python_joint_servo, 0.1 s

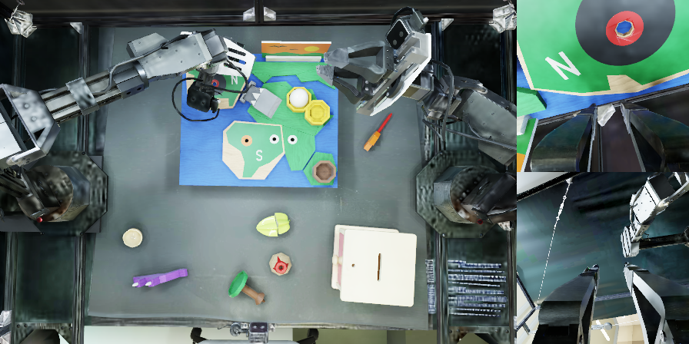R joints -43 -25 45 -47 -41 154, 182 -100 378, 23 96 16, -28 22 -93, 22. L joints 31 20 0 17 54 132, 310 66 103, 33 -11 -94, 32 95 0, 20. Camera 6 -14 861, 5 2 -100, 0 -100 -2
right.servo_j([-0.754, -0.438, 0.779, -0.817, -0.719, 2.686])
right.gripper.move(0.022)
left.servo_j([0.547, 0.349, 0.000, 0.294, 0.949, 2.303])
left.gripper.move(0.020)

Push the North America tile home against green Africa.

right.gripper.move(0.021)
left.servo_j([0.542, 0.341, 0.006, 0.285, 0.958, 2.296])
left.gripper.move(0.019)
